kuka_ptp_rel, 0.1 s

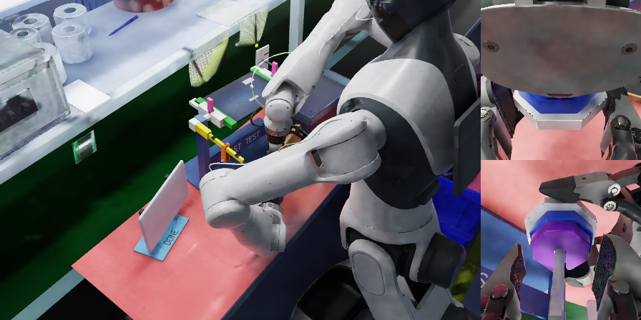R joints 28 -103 -37 -89 -120 -40 -40, 297 90 153, 1 -1 -100, -61 80 -1, 57. L joints 27 -48 46 -92 20 22 71, 303 85 116, 60 -79 7, -80 -61 0, 68. Camera -311 890 1140, 49 -52 -69, -73 -69 0

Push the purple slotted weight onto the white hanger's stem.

R: PTP_REL {A1 2.36, A2 0.41, A3 1.19, A4 -0.41, A5 0.35, A6 0.10, A7 -2.72}
R: GRIP(29.7)
L: GRIP(52.4)
